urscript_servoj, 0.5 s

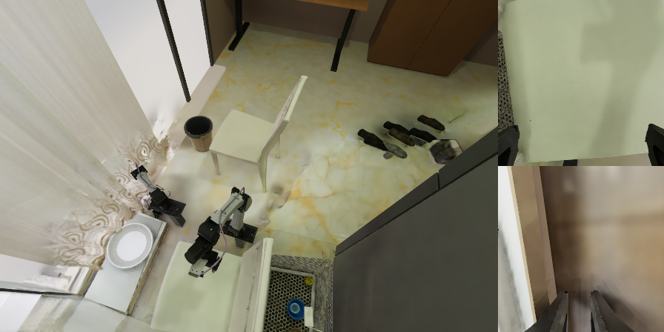R joints -118 187 60 30 -37 -23, 18 -434 7, 59 -20 -79, -79 7 -61, 15. L joints -16 76 91 -79 -7 -13, 279 195 641, 46 0 -89, -1 -100 -1, 90. Camera 376 445 1812, -49 -17 -85, -32 95 0
servoj([-2.0674, 3.2709, 1.0481, 0.5220, -0.6544, -0.4072]) # right
rq_move(212) # right
servoj([-0.2757, 1.3253, 1.5905, -1.3751, -0.1266, -0.2315]) # left
rq_move(0) # left

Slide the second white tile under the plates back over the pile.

servoj([-1.9862, 3.3309, 1.0603, 0.6067, -0.6825, -0.3304]) # right
rq_move(161) # right
